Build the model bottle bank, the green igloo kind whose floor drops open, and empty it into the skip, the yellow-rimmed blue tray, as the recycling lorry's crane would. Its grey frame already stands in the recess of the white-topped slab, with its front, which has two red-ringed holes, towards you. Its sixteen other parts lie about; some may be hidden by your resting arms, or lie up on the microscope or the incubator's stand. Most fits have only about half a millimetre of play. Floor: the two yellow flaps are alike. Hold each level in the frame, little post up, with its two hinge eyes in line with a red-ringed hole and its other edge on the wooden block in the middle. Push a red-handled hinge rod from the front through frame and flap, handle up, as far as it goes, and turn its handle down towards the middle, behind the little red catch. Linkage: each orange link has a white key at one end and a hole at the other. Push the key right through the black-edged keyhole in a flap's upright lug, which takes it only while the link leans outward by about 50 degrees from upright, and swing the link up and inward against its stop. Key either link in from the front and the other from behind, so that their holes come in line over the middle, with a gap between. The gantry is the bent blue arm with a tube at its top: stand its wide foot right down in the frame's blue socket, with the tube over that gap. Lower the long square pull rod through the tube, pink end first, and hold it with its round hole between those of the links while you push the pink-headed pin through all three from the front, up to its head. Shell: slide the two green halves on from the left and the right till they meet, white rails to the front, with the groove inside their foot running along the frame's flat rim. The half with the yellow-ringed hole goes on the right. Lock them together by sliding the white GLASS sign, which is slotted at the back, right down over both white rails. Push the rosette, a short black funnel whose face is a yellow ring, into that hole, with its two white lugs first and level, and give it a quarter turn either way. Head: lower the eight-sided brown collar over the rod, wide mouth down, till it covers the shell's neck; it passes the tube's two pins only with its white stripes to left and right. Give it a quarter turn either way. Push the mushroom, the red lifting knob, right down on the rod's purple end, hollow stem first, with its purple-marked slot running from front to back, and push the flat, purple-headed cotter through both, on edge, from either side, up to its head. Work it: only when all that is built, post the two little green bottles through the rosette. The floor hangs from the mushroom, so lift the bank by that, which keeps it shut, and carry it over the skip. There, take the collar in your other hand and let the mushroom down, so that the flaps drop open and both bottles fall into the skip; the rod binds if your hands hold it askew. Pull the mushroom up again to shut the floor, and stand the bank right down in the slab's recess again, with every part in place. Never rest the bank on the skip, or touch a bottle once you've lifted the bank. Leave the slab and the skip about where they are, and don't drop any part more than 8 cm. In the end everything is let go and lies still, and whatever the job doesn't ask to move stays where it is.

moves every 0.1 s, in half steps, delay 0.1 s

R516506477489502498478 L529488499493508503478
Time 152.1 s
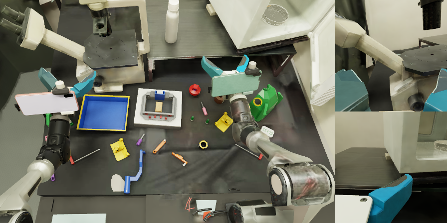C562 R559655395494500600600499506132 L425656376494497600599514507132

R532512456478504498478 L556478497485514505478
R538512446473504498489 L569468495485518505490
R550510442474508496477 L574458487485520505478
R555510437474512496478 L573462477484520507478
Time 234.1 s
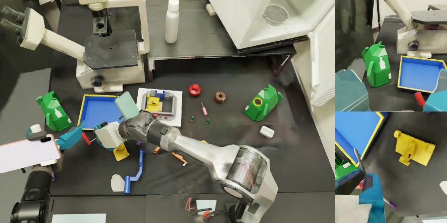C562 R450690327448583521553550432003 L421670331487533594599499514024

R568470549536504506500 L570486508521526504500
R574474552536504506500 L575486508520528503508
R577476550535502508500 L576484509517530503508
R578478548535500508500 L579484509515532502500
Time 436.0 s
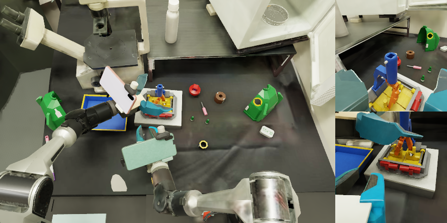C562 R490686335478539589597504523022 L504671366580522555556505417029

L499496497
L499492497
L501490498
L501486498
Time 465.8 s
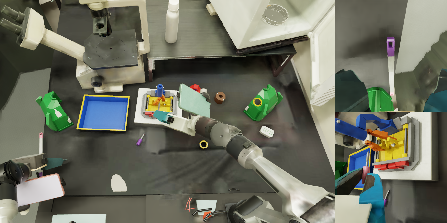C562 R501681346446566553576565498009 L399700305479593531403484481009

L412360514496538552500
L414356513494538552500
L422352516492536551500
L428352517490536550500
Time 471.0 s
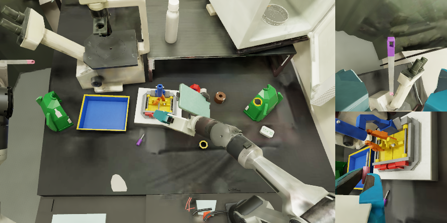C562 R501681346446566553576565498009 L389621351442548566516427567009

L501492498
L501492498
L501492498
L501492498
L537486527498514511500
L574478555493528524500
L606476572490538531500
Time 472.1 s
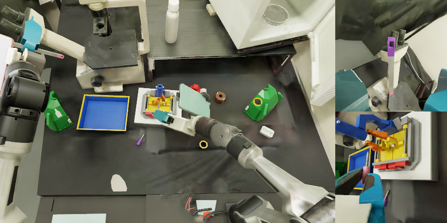C562 R501681346446566553576565498009 L412618364453542578548438562009

L632494548492540535500
L635496541493540534500
L634498533493540534500
L637500525496538533500
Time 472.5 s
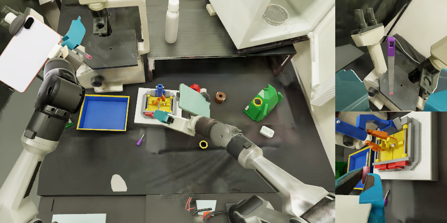C562 R501681346446566553576565498009 L435618372466539585572452551009

L638502519498538534500
L639506510498538534500
L639510503498538534500
L639518496498536534500
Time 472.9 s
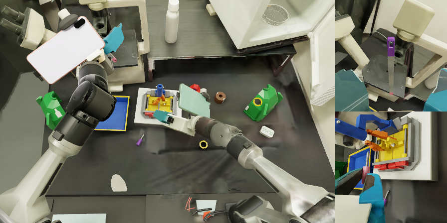C562 R501681346446566553576565498009 L458619374479535591588466533009

L638522489497536536500
L638526482499536537500
L637528476500536535500
L622526474501534533500
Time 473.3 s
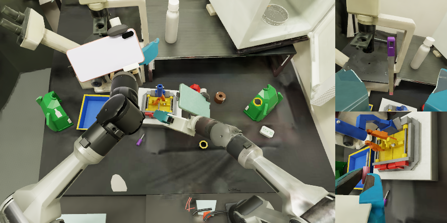C562 R501681346446566553576565498009 L482622371493534594598483513009

L610526474503530530500
L582522478501522524500
L564518480502516520500
L534520490501510514500
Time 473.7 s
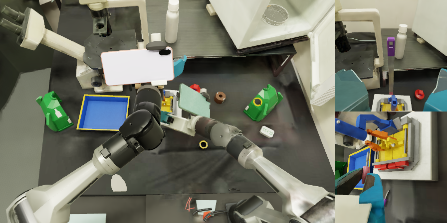C562 R501681346446566553576565498009 L499625366505532594600496496009

L514522497501504510500
L502526501500500507500
L499524502
L499514502
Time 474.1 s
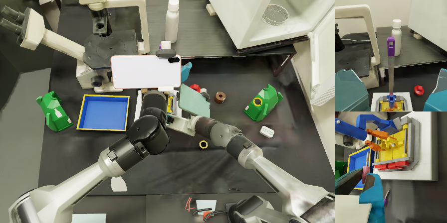C562 R501681346446566553576565498009 L503629366506533594600501493009

L497504501
hold
hold
hold
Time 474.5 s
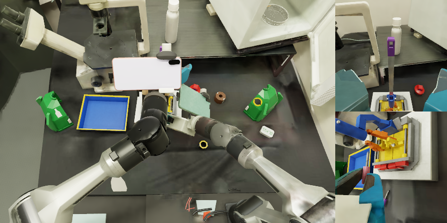C562 R501681346446566553576565498009 L503630366506533594600501493009

L496498500
hold
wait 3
R506484499
R512468496
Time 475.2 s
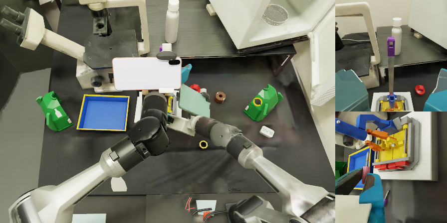C562 R501681346446566553576565498009 L503630366506532594600501493009

R518456494
R522452495
R517468496
R511486497
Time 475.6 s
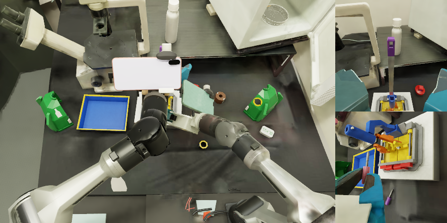C562 R503674345446565553576565499009 L503630366506532594600501493009

R507498500
R504500500
R504500500
R504498500
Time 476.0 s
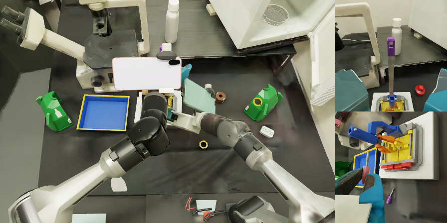C562 R503673345446566553576564498009 L502630366506532594600501493009

R503498502
R503498502
R503498502
R503498502
R504498500
R504498500
R503498502
R503498502 L503506499499500497500
R503498502 L506512499496500495500
R503498502 L507512497496500495500
R503498502 L506510499
R503498502 L506514499
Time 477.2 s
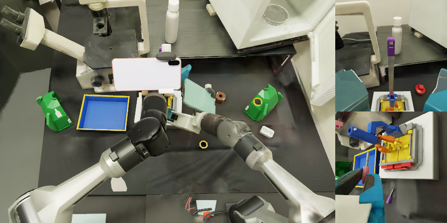C562 R503673345446566553577564498009 L502631365506533594600501493009

R503500502 L506516499
L506516499
L507508500
L507502500
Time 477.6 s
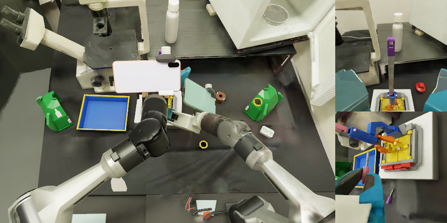C562 R503673345446566553576564498009 L502633365505534594600501494009

L507496500
L507498500
L506498501
L508498502
L509496501
L508496502
L508496502
L508496502
L509496501
L508496502
L506496501
L506498501
L506498501
L506498501
L506498501
L506498501
L506498501
L506498501
L506498501
L504498500
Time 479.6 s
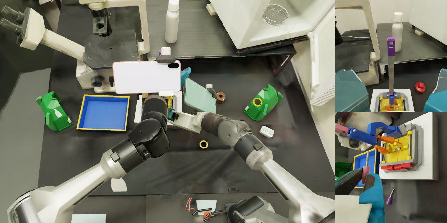C562 R504673345446566553576565498009 L502633365506534594600500494009

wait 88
L502502501
L502502501500502500500
L502506501
L499510502
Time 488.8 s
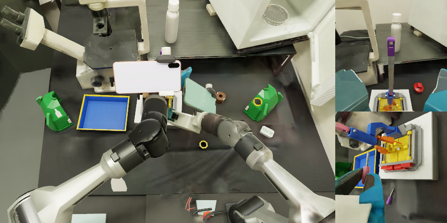C562 R504673345446566553576565498009 L503633365507534594600499493009

L497512501
L496512502
L496514502
L496518502
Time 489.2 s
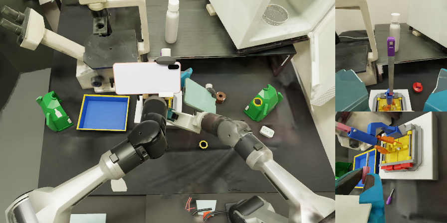C562 R504673345446566553576565498009 L504634365508533594600499492009

L498520503
L498524503
L498524503
L496522502
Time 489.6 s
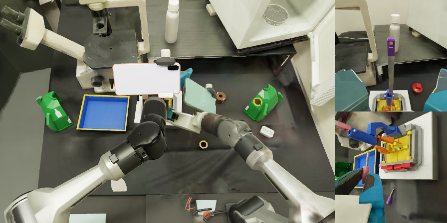C562 R504673345446566553576565498009 L504634365509532594600498492009

L497522501
L497522501
L496524502
L496524502
L496522502
L496522502
L496524502
L496522502
L496522502
L497522501
L497522501
L496516502
L496508502
L496500502
L496492502
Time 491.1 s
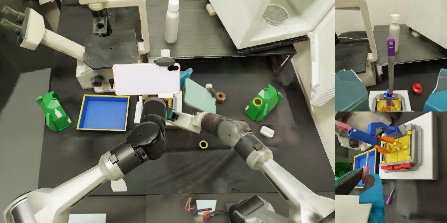C562 R504673345446566553576565498009 L504634365509532594600498491009

L493496503
L493502503
L495508504
L495508504
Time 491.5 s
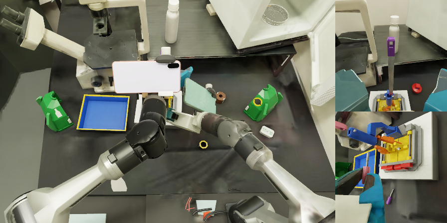C562 R504673345446566553576565498009 L504632365509533594600499491009

L495508504
L495508504
L495508504
L495508504
L495508504
L495508504
L495506504
L496504502
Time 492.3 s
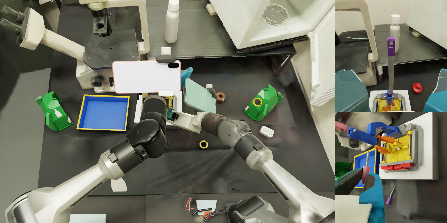C562 R504673345446566553576565498009 L504632365508533594600499492009

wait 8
L499504502
L498506503
L498504503
L499504502
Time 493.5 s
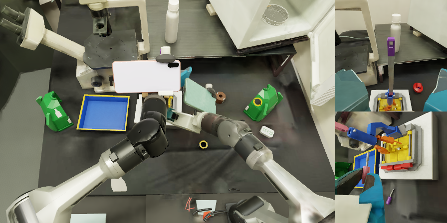C562 R504673345446566553576565498009 L503633365507534594600499493009

L502506501
L503504499
L504504500
L504504500
L506504499
L506504499
L504504500
L503504499
L503504499
L504504500
L504504500
L504504500
L504504500
L504504500
L504504500
L503504499
L503504499
